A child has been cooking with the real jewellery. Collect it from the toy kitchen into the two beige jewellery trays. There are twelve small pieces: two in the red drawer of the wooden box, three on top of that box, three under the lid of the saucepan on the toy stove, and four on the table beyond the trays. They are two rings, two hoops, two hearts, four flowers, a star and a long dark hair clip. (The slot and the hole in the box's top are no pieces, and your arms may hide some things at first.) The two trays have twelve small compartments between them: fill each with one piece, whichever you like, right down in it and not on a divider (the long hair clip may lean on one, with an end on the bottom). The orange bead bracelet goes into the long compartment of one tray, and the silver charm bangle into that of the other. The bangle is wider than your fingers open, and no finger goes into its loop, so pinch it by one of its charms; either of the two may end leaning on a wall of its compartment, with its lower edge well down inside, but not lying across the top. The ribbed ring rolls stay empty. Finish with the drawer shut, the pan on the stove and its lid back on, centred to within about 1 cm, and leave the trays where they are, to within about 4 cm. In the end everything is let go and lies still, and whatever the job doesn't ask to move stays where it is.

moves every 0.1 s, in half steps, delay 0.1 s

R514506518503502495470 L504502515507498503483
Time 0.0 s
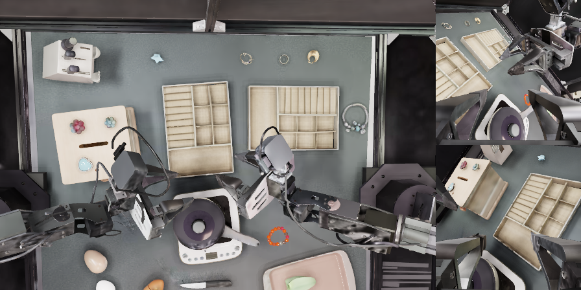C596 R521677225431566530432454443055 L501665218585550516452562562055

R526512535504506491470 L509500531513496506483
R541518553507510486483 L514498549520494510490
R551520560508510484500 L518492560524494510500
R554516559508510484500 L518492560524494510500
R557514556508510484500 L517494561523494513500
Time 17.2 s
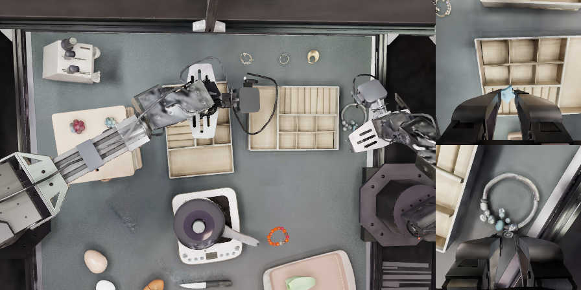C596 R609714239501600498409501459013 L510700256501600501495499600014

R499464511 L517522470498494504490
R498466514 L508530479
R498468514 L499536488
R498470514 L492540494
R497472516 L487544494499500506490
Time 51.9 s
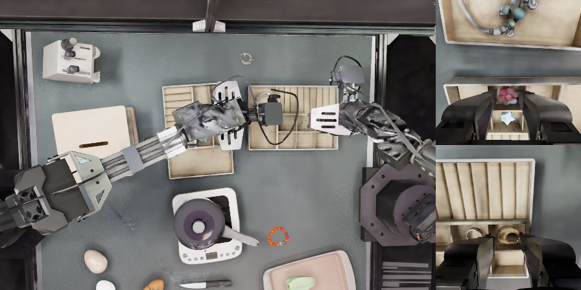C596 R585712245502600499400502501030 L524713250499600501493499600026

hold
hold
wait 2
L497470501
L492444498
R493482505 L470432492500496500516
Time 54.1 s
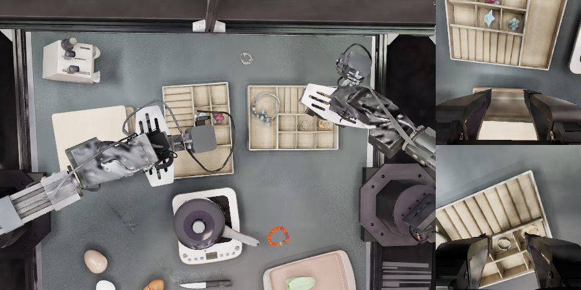C596 R578706252503600498408504538039 L486688235499600500481500598042

R473490518502522501500 L433476487502492501500
R470490521502526501500 L424472483502492501500
R476492517502518501500 L443482490499494502500
R477492516504518502500 L441484489499494502500
R473492518504522502500 L431484487499492502500
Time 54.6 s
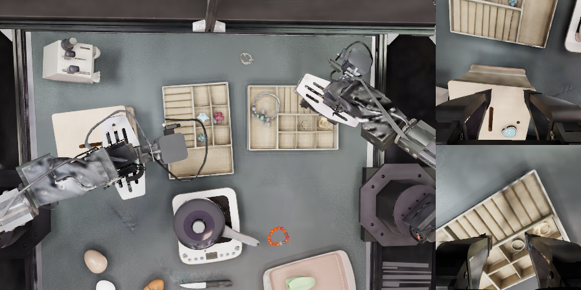C596 R574705255503600497415504552039 L473683231500600501477499597042

R472490522504526502500 L422476482499490502500
R476490517502518501500 L443484490499492502500
R473490518504520502500 L442490487500492504500
R473490520504526502500 L432490485500490504500
R470490521504526502500 L426490482500492504500
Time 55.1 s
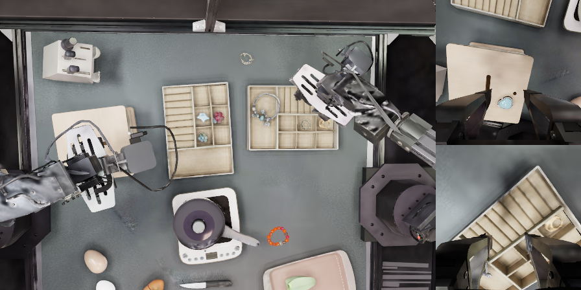C596 R570705258503600497426504567039 L460677227501600501472500596042

R466488524502532501500 L449520491498494504500
R462490528502538501500 L470552499
R459488529504540502500 L487548505
R459488529504542502500 L493528505
R459488529504542502500 L496514505
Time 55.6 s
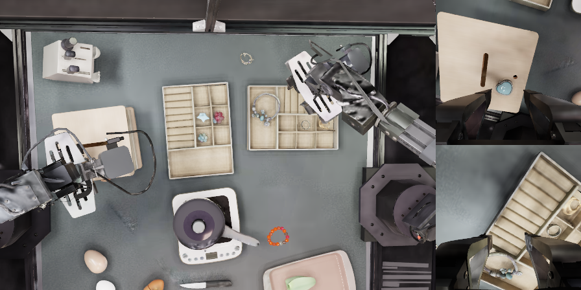C596 R565705262503600497445504583039 L452681224501600501469499595042

R459488529504542502500 L496512505
R456486532504542502500 L496510505
R452486535504542502500 L495510506
R452486535504540502500 L496508505
R454486536504540502500 L499504502
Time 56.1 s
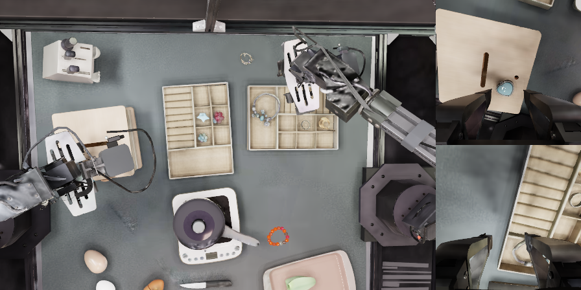C596 R556705269503600497480504598039 L452682225500600500468499595042

R453486533504542502500
R453486533502542501500
R452484535504542502500
R455484534504542502500
R453484533504542502500
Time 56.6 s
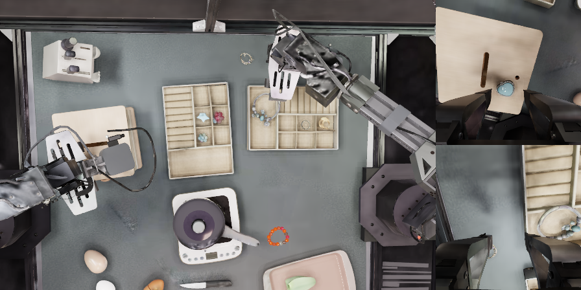C596 R548705276503600497514503599039 L452683225499600500468500595042

R453482533504542502500
R454484531504542502500
R455482529504542502500
R462488524504538502500
R467490522504534502500
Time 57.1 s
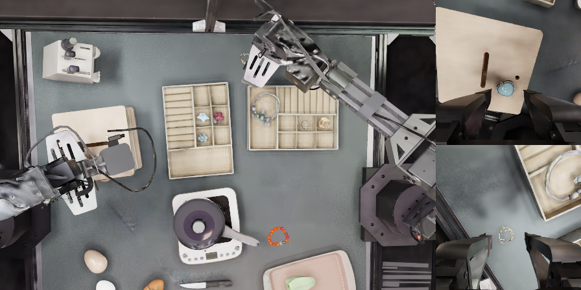C596 R540705283502600497546502589039 L452683225499600500468500595042

R479498512504520502500
R488502503504508502500
R491502500
R493502497
R498506495
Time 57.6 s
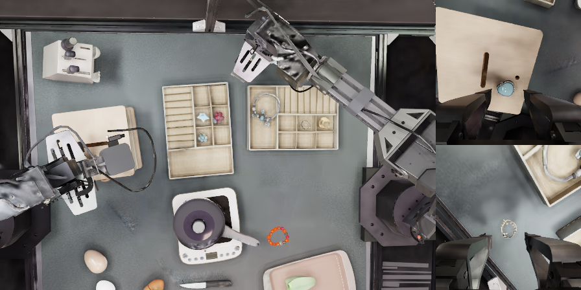C596 R538708285502600497556501583039 L452683225499600500469500595042

R499508493
R499508493
R498500495
R495494496
R495490496
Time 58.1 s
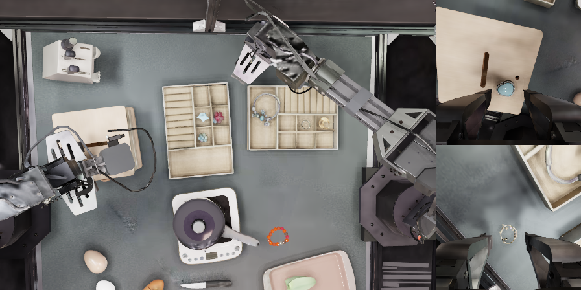C596 R538711285502600497556501583039 L452683225499600500469500595042

R495490496
R495490496
R495488496
R497490496
R498490499
R499490502
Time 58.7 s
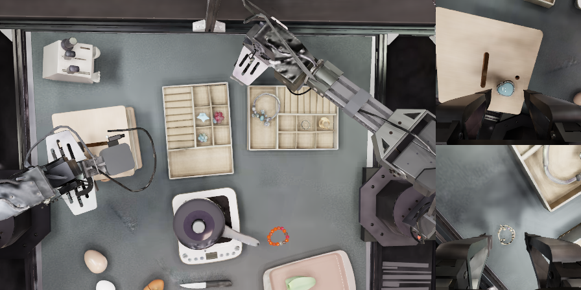C596 R538712284502600497556501583039 L452683225499600500469500595042

R497488501
R497490501
R499492502
R499496502
hold
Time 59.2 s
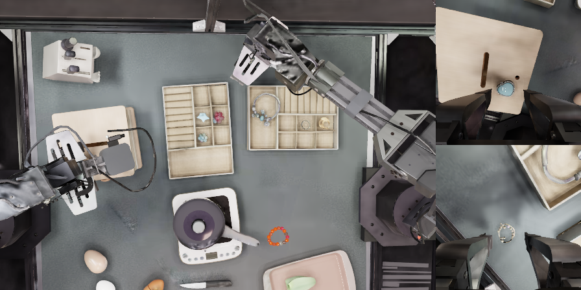C596 R538710284502600498556501583039 L452683225499600500469500595042

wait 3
R499516502 L500516500
R499532502 L500532500
R501534498 L498534499
R506536496 L496528500
R507536495 L497516501
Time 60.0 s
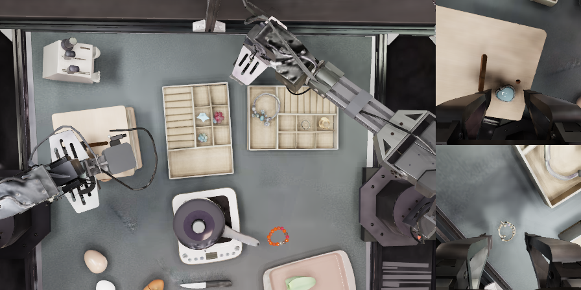C596 R537711285500600500556500583039 L452686225499600500469499595042

R508536493 L499508502
R507530495 L499504502500498500460
R507526495 L497504501500498500460
R507526495 L497504501500498500472
R507524495 L497504501500500500478
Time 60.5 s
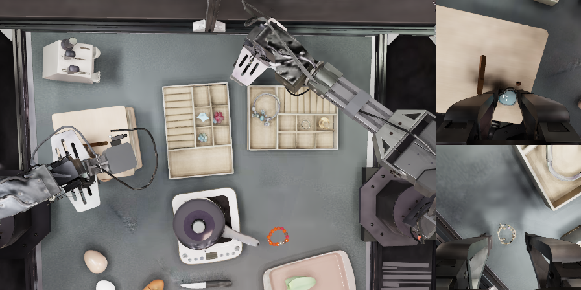C596 R537713285500600500556500583039 L452688225499600500469499595023

R507524495 L497504501500498500479
R504518495 L497502501500498500479
R503510499498502499460 L497504501
R503508499498502499460 L497502501
R503508499498500499475 L497502501
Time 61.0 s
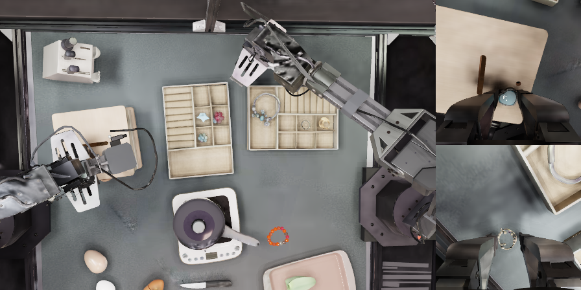C596 R538715284501600499556500583018 L452688225500600501469499595023

R502512496498500499489 L497502501
R502512496
R502512496 L498504499
R501508498 L496502498
R502512496 L498502499
R502510496 L496502498
R502512496 L498486499
R503512495 L497470501
R502488496 L500458500
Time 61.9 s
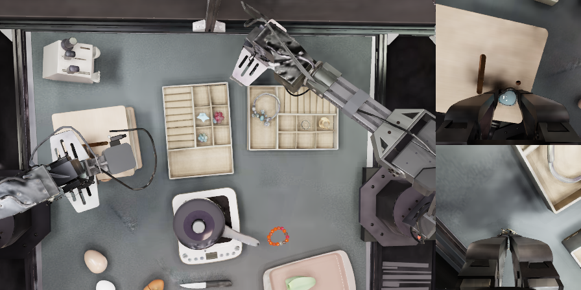C596 R538715284501600499556500583000 L451687225499600500469500595023

R501462498 L507446503
R501456498 L509460504
R494450504 L509474504
R489450508504500506500 L509484504
R489450510504500506500 L509486504
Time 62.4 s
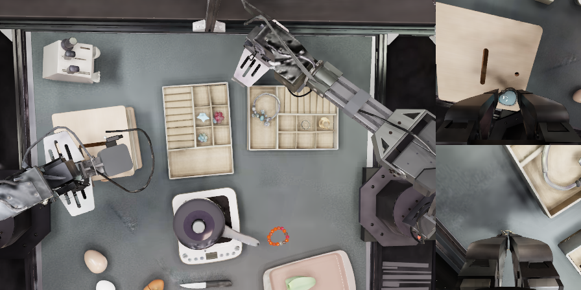C596 R539712283504600496556501583000 L451682224498600499469500595023

R489450510504500506500 L509486504
R491452509504500506500 L505490503
R490452511505500507500 L502494501
R490458511506500505500 L502498501
R490464511506498505500
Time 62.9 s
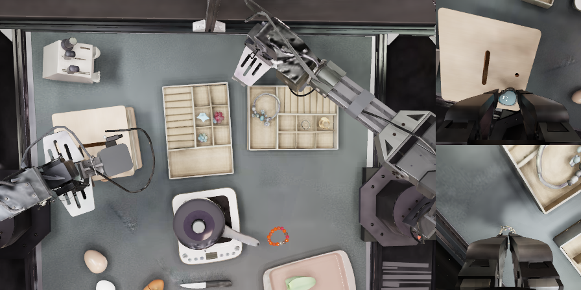C596 R539709283504600495557502582000 L451681225499600500468500595022

R491468509506498505500
R490470511506498505500
R491470509505500504500
R491470509505500504500
R492476507505500504500
R496486505
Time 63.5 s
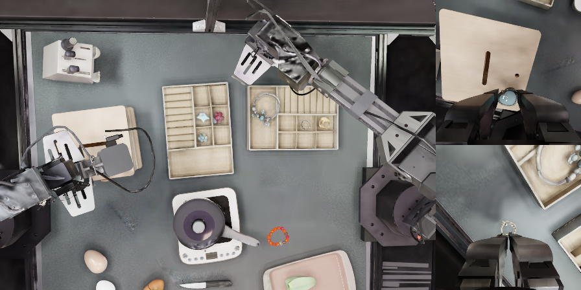C596 R538706284502600497557501582000 L452680225499600500468500595022

R496494503
hold
hold
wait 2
R499510497500490500539 L525504503499504502490
R498516495500482500539 L552508507
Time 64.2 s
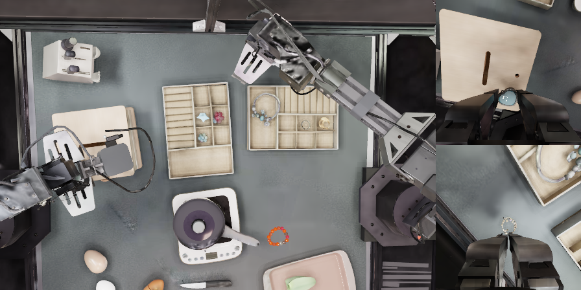C596 R538705284501600498556501583005 L452680225499600500468500595022

R499522493498484499528 L571512510500508500490
R504530491496490498508 L580512510501510498490
R507534490496492498500 L578512509501510498490
R507540490495496496500 L580512510500510500490
R509546491495498496500 L582512509500510500490
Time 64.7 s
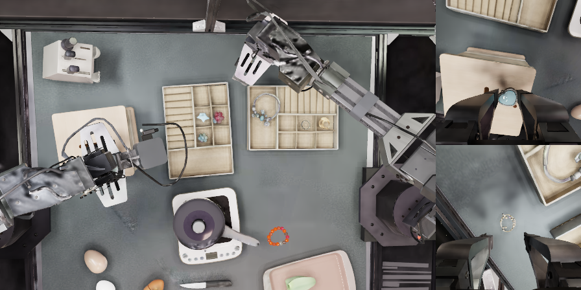C596 R536705284499600500549501587037 L465683228499600500472499596022

R507548490495500496500 L579512507500510500490
R509542491495500496500 L579512507501510498490
R510536489494498495500 L581514508499510497490
R511530487494498495500 L578516509499510497483
R510530489494500495500 L578518509501510498500
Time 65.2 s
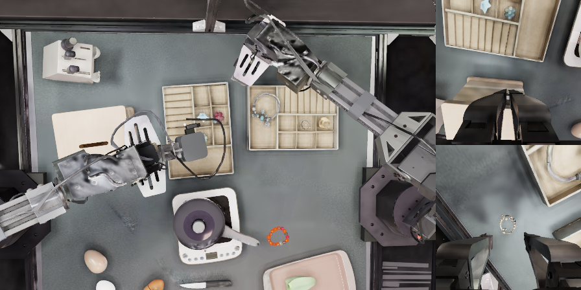C596 R536708285499600500548500588037 L484688232498600500477499597000

R510530489494500495500 L579518507501512498500
R500500500500500500500 L500500500500500500500
R500500500500500500500 L500500500500500500500
L501494498
L508494502
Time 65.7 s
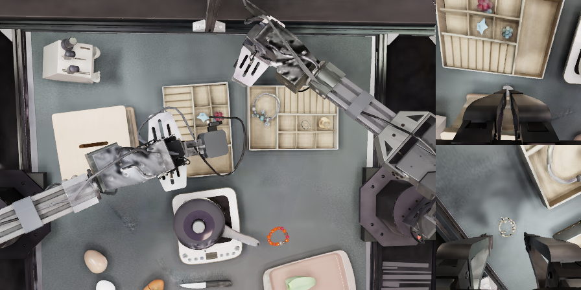C596 R536710284499600499548501588037 L492692233497600500480499598000

L503492499
L501492498
L501490498
R501504498 L485486495500506504540
R504508495499500497500 L469480491498510513540
R507512495 L448472484499516521532
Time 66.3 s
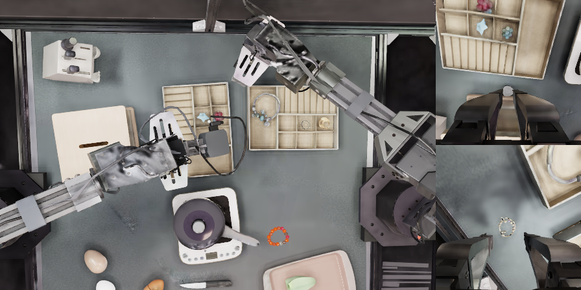C596 R536710284499600499548501588037 L492692233495600500481499598020

R509516491495500496500 L438468481498518528512
R508514493 L445490480498516523500
R507514495 L455514483498514519500
R506512496 L472540489497510510500
R505510498 L484558492498506504500
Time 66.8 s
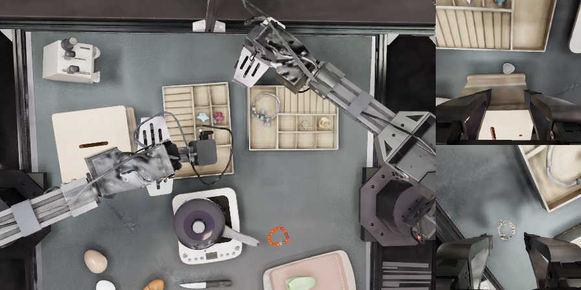C596 R537710284500600499548501588037 L482691231479598499491499600042

R505510498 L490568493
R504506500 L492564494
L491552496
R500506500 L491544496
R500510500 L491538496
